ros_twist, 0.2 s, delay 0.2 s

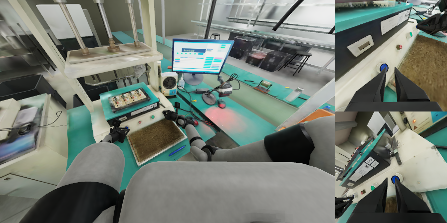R 633 89 43, 68 70 -23, 40 -61 -68, 18. L 470 338 40, 80 -38 -47, -42 -91 1, 20. Base. Camera 63 59 640, 70 1 -72, 1 -100 0

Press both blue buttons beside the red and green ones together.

right_twist: {linear: {x: -0.014, y: -0.007, z: 0.026}, angular: {x: -0.03, y: 0.02, z: -0.03}}
right_gripper: {position: 0.019}
left_twist: {linear: {x: -0.019, y: -0.030, z: 0.002}, angular: {x: -0.02, y: -0.02, z: -0.05}}
left_gripper: {position: 0.022}
cmd_vel: {linear: {x: 0.003, y: 0.000}, angular: {z: 0.00}}
